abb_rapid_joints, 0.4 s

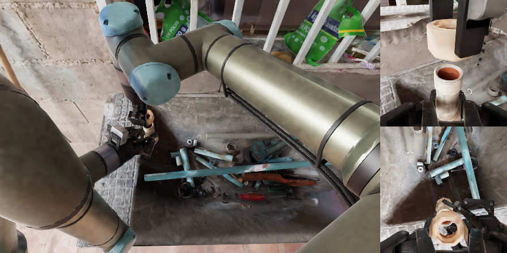R joints 119 -72 88 -106 -90 -49, 462 115 334, 0 0 -100, -98 19 0, 46. L joints 52 -59 152 -244 -88 -180, 465 115 236, 71 -52 -47, -59 -81 0, 33. Camera 78 2 892, 53 -2 -85, -2 -100 2
T_ROB_R: MoveAbsJ [119.4,-72.4,87.5,-106.0,-90.3,-48.5], vmax, fine, tool0;
T_ROB_R: g_MoveTo 46.0;
T_ROB_L: MoveAbsJ [51.8,-59.5,151.8,-244.3,-88.1,-180.3], vmax, fine, tool0;
T_ROB_L: g_MoveTo 32.8;

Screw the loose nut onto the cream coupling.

T_ROB_R: MoveAbsJ [119.2,-71.7,87.9,-107.1,-90.4,-48.8], vmax, fine, tool0;
T_ROB_R: g_MoveTo 5.2;
T_ROB_L: MoveAbsJ [51.8,-59.5,151.8,-244.3,-88.1,-180.4], vmax, fine, tool0;
T_ROB_L: g_MoveTo 0.2;
